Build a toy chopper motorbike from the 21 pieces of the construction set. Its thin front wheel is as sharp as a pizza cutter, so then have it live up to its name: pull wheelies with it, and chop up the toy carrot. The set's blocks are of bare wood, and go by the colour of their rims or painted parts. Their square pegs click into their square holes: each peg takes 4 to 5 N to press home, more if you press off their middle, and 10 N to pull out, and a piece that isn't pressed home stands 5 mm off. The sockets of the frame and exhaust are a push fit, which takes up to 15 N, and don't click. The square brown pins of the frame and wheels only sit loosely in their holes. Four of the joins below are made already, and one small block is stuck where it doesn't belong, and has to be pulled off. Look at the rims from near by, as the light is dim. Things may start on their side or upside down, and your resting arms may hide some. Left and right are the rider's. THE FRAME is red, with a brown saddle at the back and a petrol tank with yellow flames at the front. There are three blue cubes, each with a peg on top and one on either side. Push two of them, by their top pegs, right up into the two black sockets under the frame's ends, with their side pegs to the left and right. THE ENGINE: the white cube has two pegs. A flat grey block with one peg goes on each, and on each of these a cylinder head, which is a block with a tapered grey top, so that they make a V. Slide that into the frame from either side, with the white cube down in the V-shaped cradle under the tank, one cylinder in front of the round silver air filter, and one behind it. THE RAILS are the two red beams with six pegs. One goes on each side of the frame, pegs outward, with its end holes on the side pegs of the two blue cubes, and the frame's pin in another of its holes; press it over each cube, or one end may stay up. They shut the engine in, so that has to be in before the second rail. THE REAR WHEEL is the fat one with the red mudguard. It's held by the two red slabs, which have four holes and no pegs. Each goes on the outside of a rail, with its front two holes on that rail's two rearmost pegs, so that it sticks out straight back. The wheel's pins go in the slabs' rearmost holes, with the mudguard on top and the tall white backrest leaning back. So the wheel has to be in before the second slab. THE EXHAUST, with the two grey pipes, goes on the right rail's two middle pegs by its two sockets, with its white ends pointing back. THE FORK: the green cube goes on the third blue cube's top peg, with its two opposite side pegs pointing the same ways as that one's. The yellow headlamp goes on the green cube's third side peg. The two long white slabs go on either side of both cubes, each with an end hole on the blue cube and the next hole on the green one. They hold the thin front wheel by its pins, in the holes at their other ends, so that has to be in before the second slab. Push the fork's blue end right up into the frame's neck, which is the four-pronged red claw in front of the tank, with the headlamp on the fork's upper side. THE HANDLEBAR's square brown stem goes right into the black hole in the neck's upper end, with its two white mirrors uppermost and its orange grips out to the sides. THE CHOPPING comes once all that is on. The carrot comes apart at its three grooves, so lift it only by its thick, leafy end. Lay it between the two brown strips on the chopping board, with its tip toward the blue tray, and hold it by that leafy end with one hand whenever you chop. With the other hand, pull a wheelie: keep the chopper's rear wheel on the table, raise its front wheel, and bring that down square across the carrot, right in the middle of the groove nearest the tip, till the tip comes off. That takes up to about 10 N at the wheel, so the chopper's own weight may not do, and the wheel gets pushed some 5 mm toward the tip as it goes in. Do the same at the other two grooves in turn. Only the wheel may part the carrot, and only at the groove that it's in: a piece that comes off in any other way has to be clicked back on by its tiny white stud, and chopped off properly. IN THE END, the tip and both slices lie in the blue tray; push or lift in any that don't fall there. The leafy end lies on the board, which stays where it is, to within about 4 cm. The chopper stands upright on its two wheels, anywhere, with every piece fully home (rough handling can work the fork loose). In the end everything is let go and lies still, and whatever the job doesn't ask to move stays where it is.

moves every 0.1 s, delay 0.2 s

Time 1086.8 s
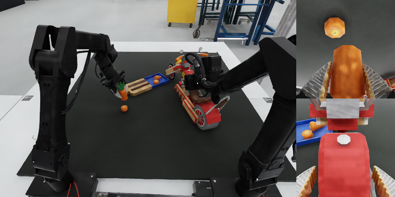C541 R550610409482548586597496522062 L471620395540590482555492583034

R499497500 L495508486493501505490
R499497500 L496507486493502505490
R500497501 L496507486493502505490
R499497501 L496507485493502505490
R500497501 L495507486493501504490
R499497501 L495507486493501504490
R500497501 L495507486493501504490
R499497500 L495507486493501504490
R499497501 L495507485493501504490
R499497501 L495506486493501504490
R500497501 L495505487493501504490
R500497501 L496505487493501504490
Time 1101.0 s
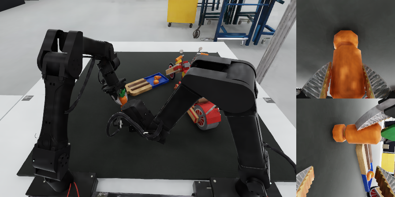C541 R482628374469544584498411546068 L471629392537589474555502584034

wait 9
L499501500
L499503500500500501490
L499504500
L498506500499500501490
L497508501
L496510500499500502490
L497513500499501503490
L496515500498501504490
L495517500498501504490
L493519500498501505490
L492522500498501505490
L492524499498501506490
L491525499498501506490
L500500500500500500490
hold
hold
hold
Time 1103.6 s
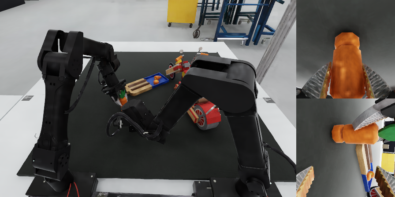C541 R482628374469544584498411546068 L471630391537589473554503584034

L499496500
L500492500
L500487500
L500482500
L499479500
L500476502
L500479502
L500481502
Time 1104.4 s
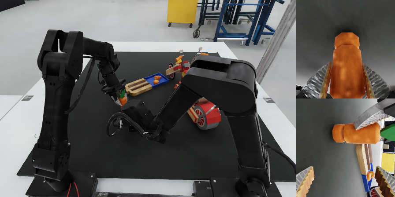C541 R482628374469544584498411546068 L471629391537589471554505584034

L500483502
L500483503
L500483504
L500483504
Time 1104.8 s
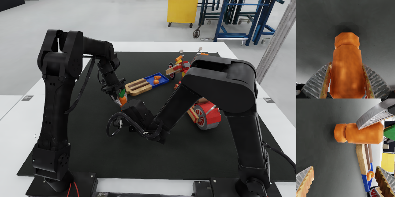C541 R482628374469544584498411546068 L471628390536588471554506584034

L500483504
L500484504
L500484504
L500484504
L500484504
L501484504
L501485503
L500489502
L500493501
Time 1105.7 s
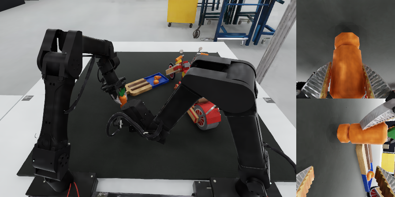C541 R482628374469544584498411546068 L471626391537589472554504584034

L500495501
L500495501
L500495501
L500495502
L500495502
L500495501
L500495501
L500496501
L500496501
L499496501
L500496501
L500496501
R502494496 L500492502
R504487492 L500488502
R512472485499501501500 L501482506506504497490
R518454479499503502500 L503478509509507495490
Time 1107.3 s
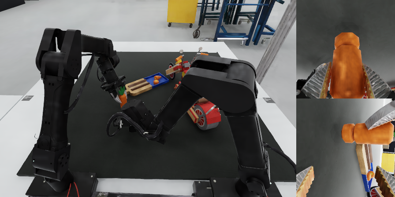C541 R482629373470545584497411546068 L471624391537589472554504584034

R531440483495508507500 L507477517518514492490
R544441490490513510500 L511478525526520489490
R562454497483520511500 L514482532533525487490
R574466501478524511500 L516486539539528485490
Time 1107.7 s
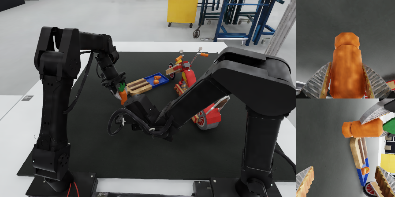C541 R487616368468546583500412548068 L472620393538589477560495580034

R580473502474526513500 L517491542541529486490
R578473499472527515500 L518495542542530487490
R573466498473528519500 L519496544544531489490
R570462497474528522500 L519496546546531490490
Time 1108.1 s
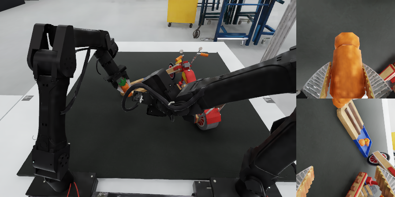C541 R508603370481556580524423560068 L475616401546589494575466557034

R571463494474529524500 L519494547548531491490
R571464491474530525500 L519492548550531492490
R568463488474530526500 L520492549551530494490
R565463486475530528500 L521490549553530495490
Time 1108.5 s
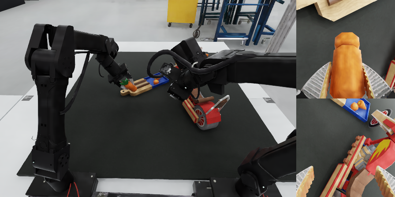C541 R535590374492572569562449560068 L479618410554583511582445514034

R559464484478529528500 L521491550554529496490
R553466482479527528500 L520492550554529497490
R535476481483520523500 L520496549554528499490
R522485483486515519500 L520503547554527501490
